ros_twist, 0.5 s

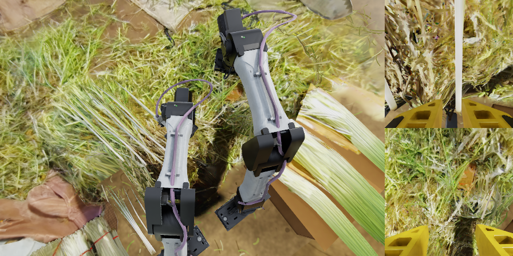R 401 -344 428, 30 -34 -89, -74 -67 0, 42. L 321 -82 286, 5 5 -100, 24 -97 -3, 17. Camera 112 10 998, 29 -20 -94, -57 -82 0

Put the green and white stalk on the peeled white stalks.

right_twist: {linear: {x: 0.000, y: 0.001, z: 0.001}, angular: {x: 0.00, y: 0.00, z: 0.00}}
right_gripper: {position: 0.041}
left_twist: {linear: {x: -0.001, y: -0.007, z: -0.021}, angular: {x: 0.00, y: 0.00, z: 0.00}}
left_gripper: {position: 0.019}
